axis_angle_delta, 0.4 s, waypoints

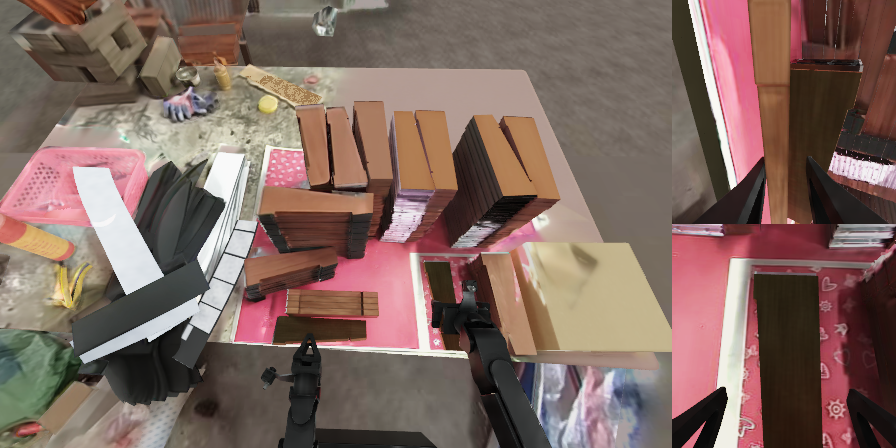R 737 -163 64, 59 0 -81, 1 -100 1, 91. L 637 212 39, 91 1 -42, 42 -1 91, 30. Base. Camera 611 138 806, 43 2 -90, 3 -100 -1

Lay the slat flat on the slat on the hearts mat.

right position: 0.0 1.5 2.5; rotation: 0.60 -0.02 0.80 4.3; gripper: 9.2
left position: 0.0 0.0 -0.2; rotation: -0.14 0.99 0.07 1.5; gripper: 0.0
base: 0.0 0.0 0.0
